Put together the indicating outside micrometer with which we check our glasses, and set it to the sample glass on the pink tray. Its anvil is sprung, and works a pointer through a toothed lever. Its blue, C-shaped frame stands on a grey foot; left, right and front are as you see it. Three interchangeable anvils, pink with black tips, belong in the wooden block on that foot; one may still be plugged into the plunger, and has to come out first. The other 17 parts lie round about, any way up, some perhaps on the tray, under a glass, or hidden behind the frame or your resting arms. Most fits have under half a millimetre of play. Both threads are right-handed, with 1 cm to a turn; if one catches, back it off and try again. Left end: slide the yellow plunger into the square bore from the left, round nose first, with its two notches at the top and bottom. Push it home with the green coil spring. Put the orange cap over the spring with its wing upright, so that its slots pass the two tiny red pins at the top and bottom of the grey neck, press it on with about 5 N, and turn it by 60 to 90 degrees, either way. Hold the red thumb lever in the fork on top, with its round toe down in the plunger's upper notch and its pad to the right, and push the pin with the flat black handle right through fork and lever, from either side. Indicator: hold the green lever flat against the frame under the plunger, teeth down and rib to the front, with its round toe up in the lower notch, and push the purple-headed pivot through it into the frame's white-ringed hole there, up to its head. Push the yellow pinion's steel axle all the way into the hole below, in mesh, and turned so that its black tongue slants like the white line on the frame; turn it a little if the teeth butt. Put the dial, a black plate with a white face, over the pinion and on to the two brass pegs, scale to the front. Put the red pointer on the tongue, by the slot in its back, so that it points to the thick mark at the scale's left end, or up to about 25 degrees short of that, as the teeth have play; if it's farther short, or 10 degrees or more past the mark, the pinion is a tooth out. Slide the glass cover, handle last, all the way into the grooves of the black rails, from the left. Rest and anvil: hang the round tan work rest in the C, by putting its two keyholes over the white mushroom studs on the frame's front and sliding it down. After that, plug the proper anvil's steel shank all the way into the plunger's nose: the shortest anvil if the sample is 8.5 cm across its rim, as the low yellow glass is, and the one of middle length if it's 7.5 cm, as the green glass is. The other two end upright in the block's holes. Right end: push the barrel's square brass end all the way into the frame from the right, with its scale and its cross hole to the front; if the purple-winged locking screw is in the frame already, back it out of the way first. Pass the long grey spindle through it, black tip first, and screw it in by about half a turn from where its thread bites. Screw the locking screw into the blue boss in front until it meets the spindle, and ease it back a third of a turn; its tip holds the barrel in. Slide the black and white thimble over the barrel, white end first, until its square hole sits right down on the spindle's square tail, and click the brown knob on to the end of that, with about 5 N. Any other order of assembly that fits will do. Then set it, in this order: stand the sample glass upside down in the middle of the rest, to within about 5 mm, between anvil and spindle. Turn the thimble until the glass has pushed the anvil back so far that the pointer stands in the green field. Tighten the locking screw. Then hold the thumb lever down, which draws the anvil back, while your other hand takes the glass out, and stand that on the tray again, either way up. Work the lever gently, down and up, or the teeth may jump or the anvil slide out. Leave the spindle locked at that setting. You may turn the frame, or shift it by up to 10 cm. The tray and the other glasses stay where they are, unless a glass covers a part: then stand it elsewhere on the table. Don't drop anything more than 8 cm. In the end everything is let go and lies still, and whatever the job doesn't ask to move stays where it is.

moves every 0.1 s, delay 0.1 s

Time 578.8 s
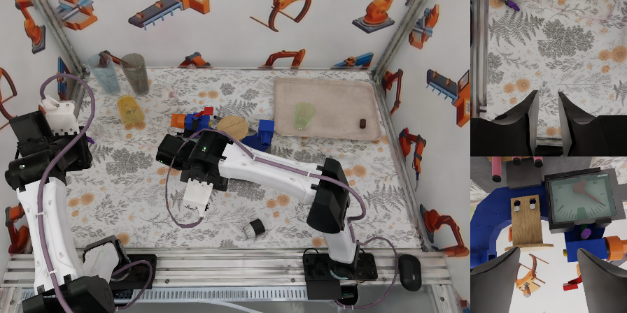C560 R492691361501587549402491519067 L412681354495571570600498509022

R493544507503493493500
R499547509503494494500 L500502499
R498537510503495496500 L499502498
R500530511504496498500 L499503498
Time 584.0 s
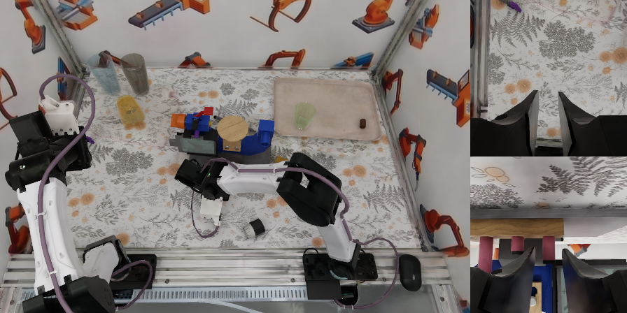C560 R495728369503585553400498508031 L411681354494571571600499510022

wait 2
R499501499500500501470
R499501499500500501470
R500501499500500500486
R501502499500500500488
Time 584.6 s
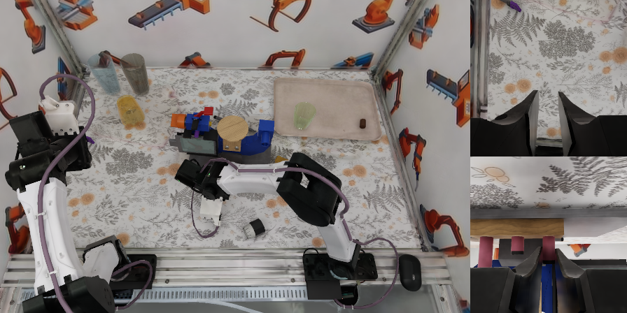C560 R495728369503585553400498508013 L412681354494571570600499510022

R501502499500500500488
R501502499500500500488
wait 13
R502499498498500499490
R504497497498500498490
R505490495498501498490
R506484493498501498490
R504477488496504502490
R503471484494507506490
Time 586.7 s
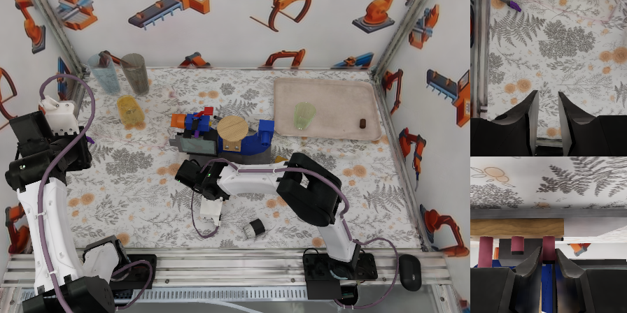C560 R495728369503584553400498508013 L411681354494571570600499510022

R502464484492512513490
R501459482491514517490
R502457482489515520490
R502459483488516522490
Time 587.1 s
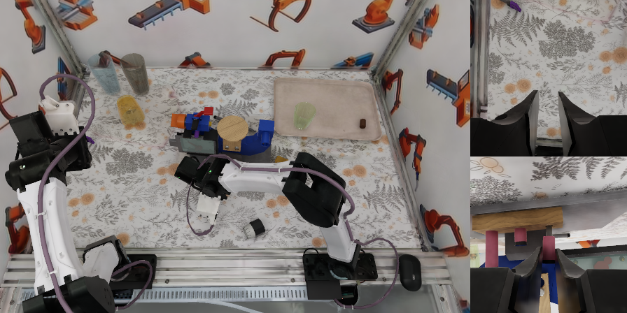C560 R496724367500587550402489519014 L411681354494571570600499510022

R501461488489517523490
R501462490489518523490
R502460493489519523490
R502458493489519524490
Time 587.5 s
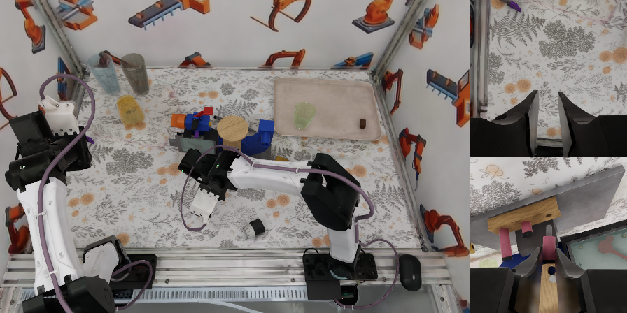C560 R497718363490591541409475534013 L411681354494571570600499510022

R500456492489519524490
R500456490488519525490
R500456489488519524490
R500456488487518524490
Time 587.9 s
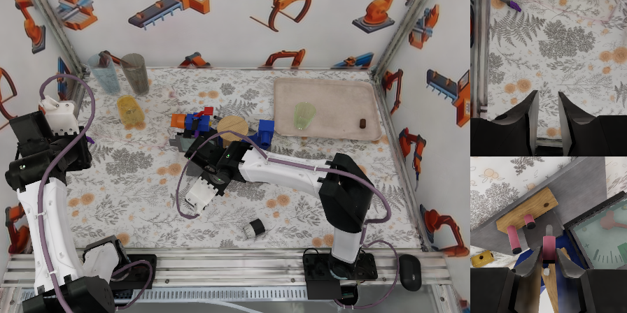C560 R498711362480592535423464552013 L411681354494571570600499510022

R500455487487518524490
R499453487486518525490
R499451485486517525490
R499451484485517525490
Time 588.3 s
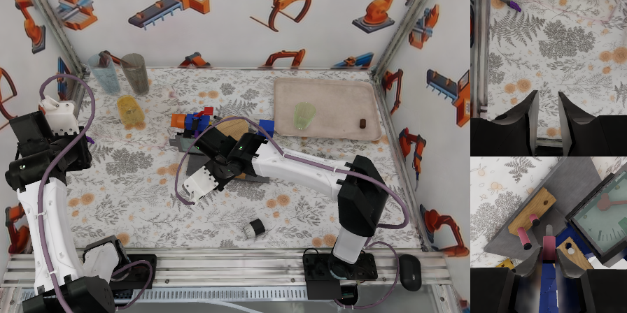C560 R500705359469591528440458569013 L411681354494571570600499510022

R500450482484516524490
R500450480483515524490
R500448480482514524490
R500447479482513524490
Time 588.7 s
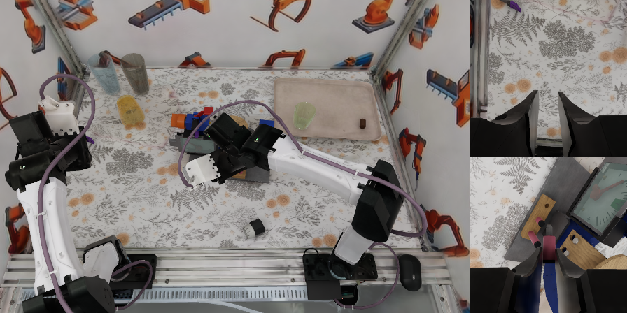C560 R501697356457588522460460582013 L411681354494571570600499510022

R498446482482513525490
R497447484482512526490
R496449489482511526490
R494450494483510526490
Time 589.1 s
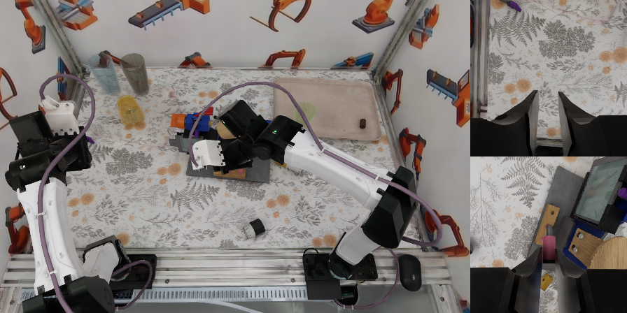C560 R502689353444582515479469593013 L411682354494571570600499510022

R490452504483509527490
R487453513485508529490
R485457525488506528490
R483464533490503527490
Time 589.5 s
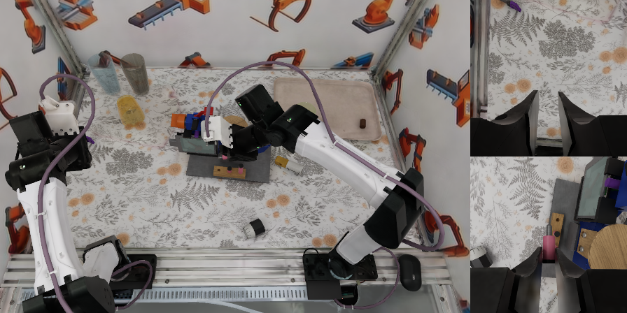C560 R503684357433573510497484599013 L411682354494571570600499510022

R482470531493501523490
R485478533494500521490
R489480534495499519490
R493479539496500520490
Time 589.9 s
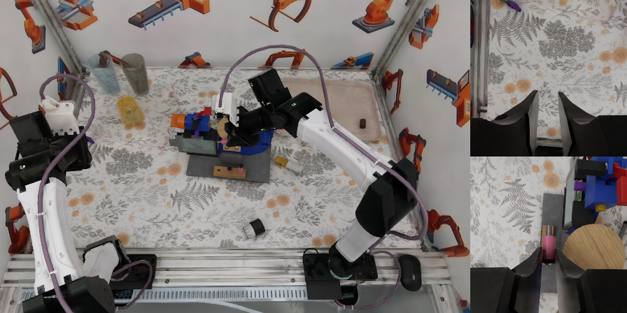C560 R502684368423563508505495600013 L411682354494571570600499510022

R492477530499499517490
R497481524500500513490
R499482520501500509490
R500484520501501508490
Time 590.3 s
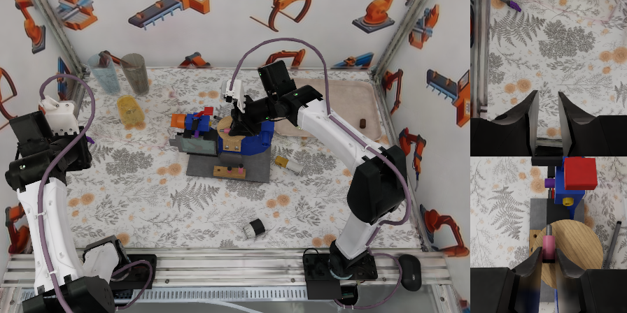C560 R504687378419558508510501600013 L411682354494571570600499510022

R499482516501501507490
R496480509502499507490
R489478507504499508490
R485479509506499508490
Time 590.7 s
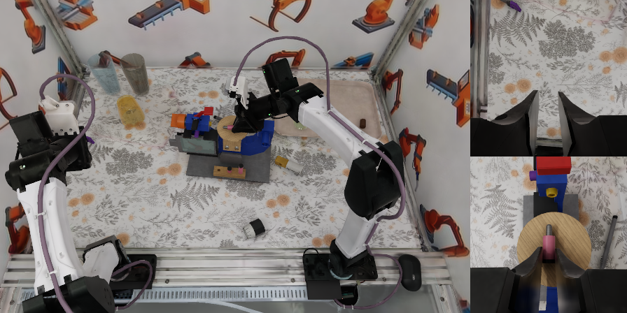C560 R506689382419558509513502599013 L412682354494571570600499510022

R484484508505499508490
R484490504503498506490
R486495501501498505490
R486498498500498504490
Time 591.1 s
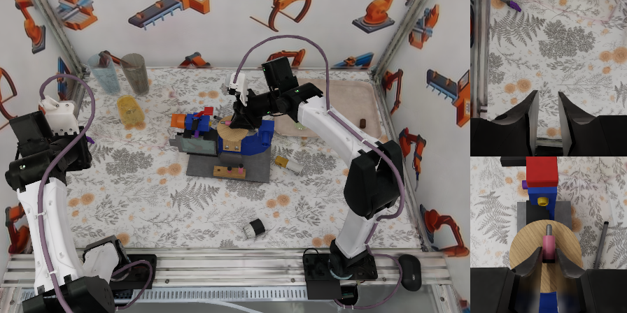C560 R504688384417555512514499599013 L412682354494571570600499510022

R486499496499497504490
R486499496500497504490
R487500496500497503490
R488501495499497503490
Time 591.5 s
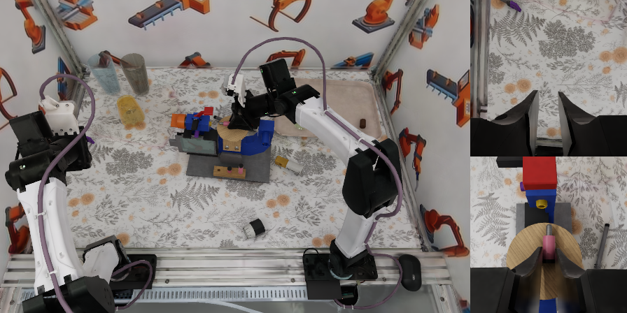C560 R503689385417554512514499599013 L412682354494571570600499510022

R489501494498497502490
R490501494498498502490
R491501493498498502490
R491501493498498502490
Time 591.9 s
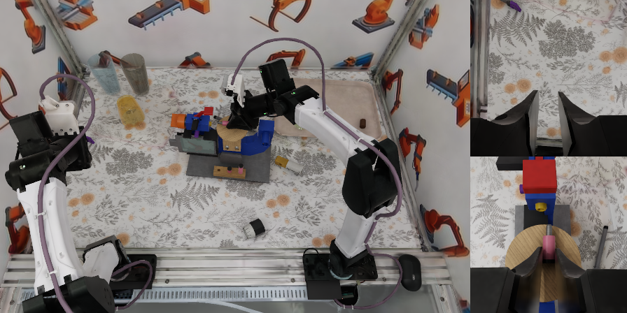C560 R502689385416553512513498599013 L412682354494571570600499510022

R492501493497497502490
R493501493497498501490
R496501495497498501490
R498502496
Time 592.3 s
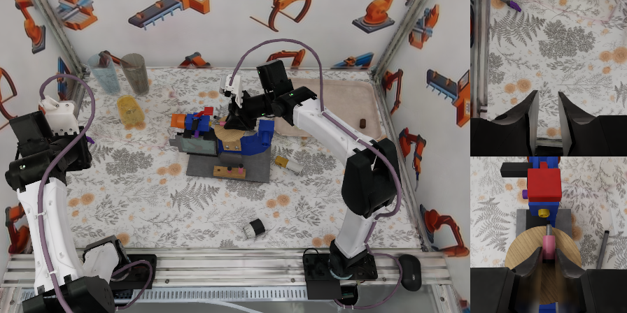C560 R500689384415552512512498599013 L412682354494571570600499510022

R499502496
R500501496
R500501496
R501501497
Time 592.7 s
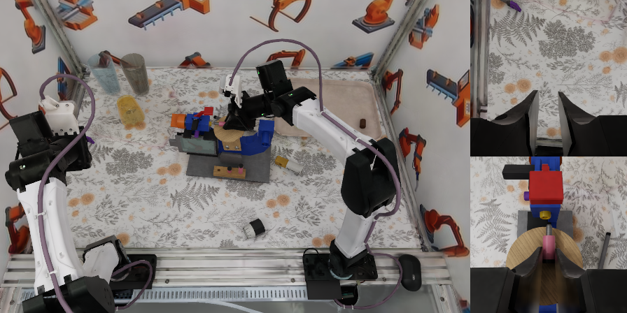C560 R500689384415551510511499599013 L412682354494571570600499510022

R501501497
R501501497
R501501498
hold
R498497499500500502490
R496494500500500504490
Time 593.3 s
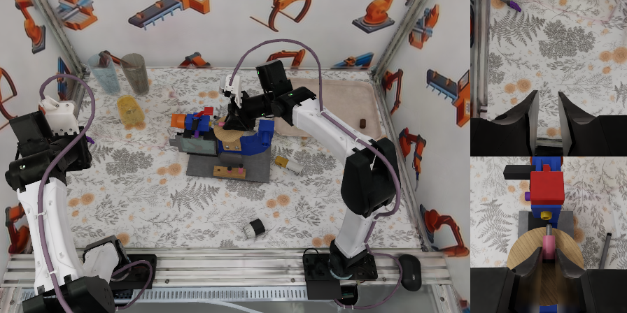C560 R500689384415551510511499599013 L412682354494571570600499510022

R496496498500500504490
R497499497500500504490
R498499499501500503490
R499499500502501503490
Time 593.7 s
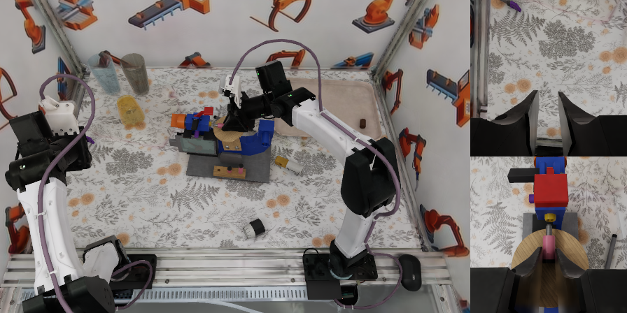C560 R499689383414550508511502599013 L412682354494571570600499510022

hold
hold
R502499499
R502498499
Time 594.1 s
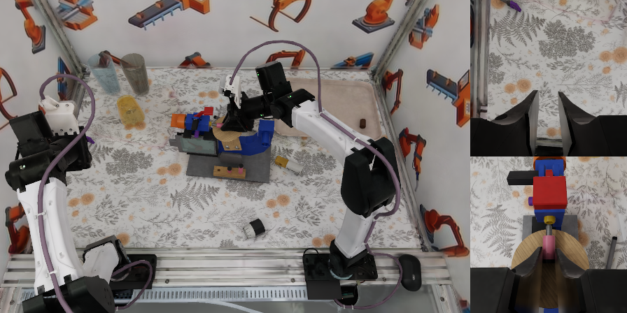C560 R498689383413548509511503599013 L412682354494571570600499510022

R502498498
R502498499
R502499499
R502499500
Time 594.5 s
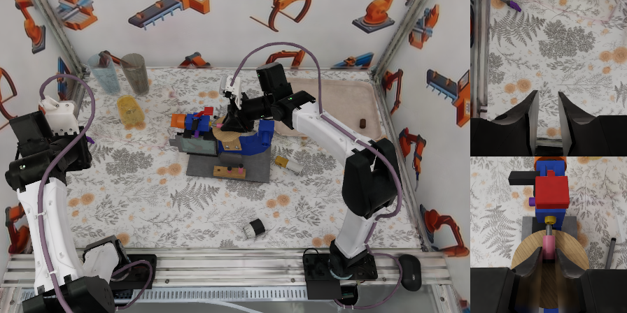C560 R498689383412547509511501599013 L412682354494571570600499510022

R502499500
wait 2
R502499499500500499490
R503498499499500499490
R503495499
R504493500
R506492501
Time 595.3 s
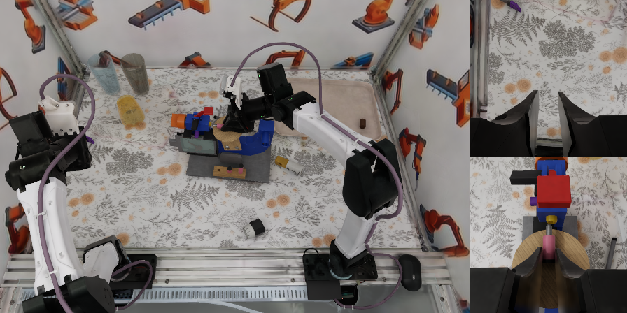C560 R499689382412547509511502599013 L412682354494571570600499510022

R508491503501500500490
R507490504
R506491504
R504491505
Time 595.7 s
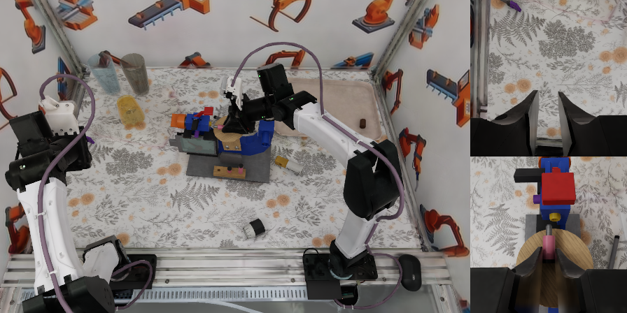C560 R499689381413548508511503599013 L412682354494571570600499510022

R504491505
R504491506
R504491505
R503491506503500501490
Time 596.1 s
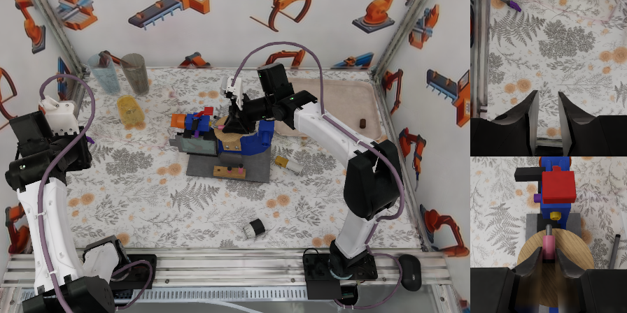C560 R500689381413549508512504599013 L412682354494571570600499510022

R501492505504499501490
R499492504504499502490
R498492504504499502490
R497492505504499502490
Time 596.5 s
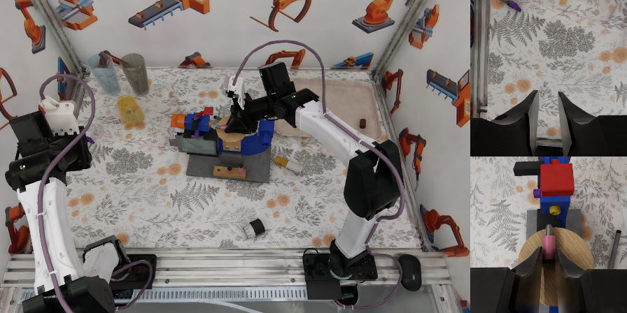C560 R501689381414550508512504599013 L412682354494571570600499510022

R497492505503499502490
R497492505503500503490
R497494504503500502490
R498497504
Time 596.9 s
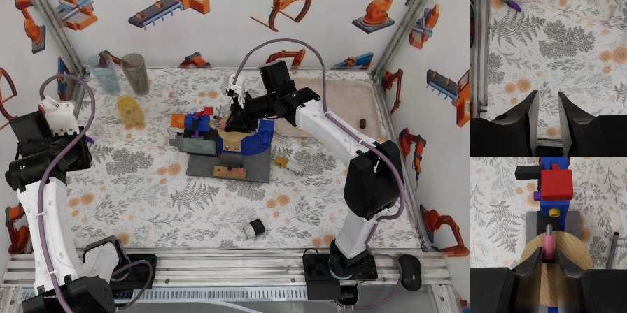C560 R501688381413549508511504599013 L412682354494571570600499510022

R498498504
R498498503
R498498503
hold
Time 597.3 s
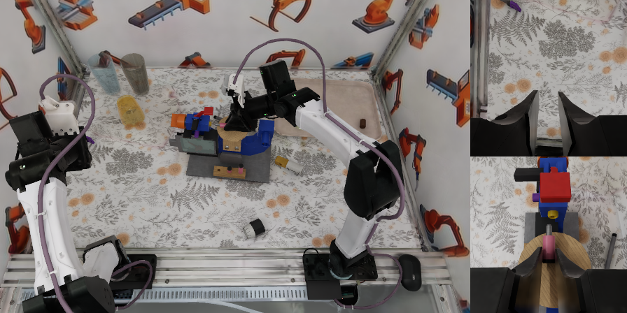C560 R500687382413548509511502599013 L412682354494571570600499510022

hold
hold
hold
R501502499
